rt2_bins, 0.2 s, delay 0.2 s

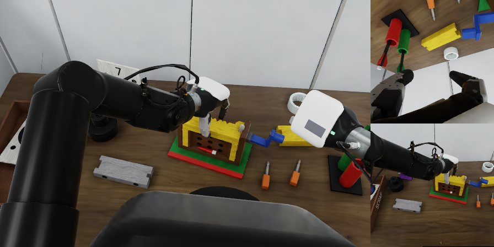R 437 -247 235, 52 -34 -78, 55 84 1, 56, tips -5 102 187, -5 177 181, -14 122 115, -33 124 111, -52 128 109. L 526 -34 124, -12 -17 -98, 83 -56 0, 47, tips 10 108 183, 8 174 178, 17 123 114, 36 124 110, 55 128 108. Camera -3 21 815, 61 2 -79, 4 -100 0

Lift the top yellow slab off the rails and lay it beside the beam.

0 128 128 128 128 128 128 105 128 128 128 128 128 128 128 128 128 128 128 128 128 128 128 128 128 128 128 128 128 196 128 128 128 128 128 128 128 128 128 128 128 128 128 128 128
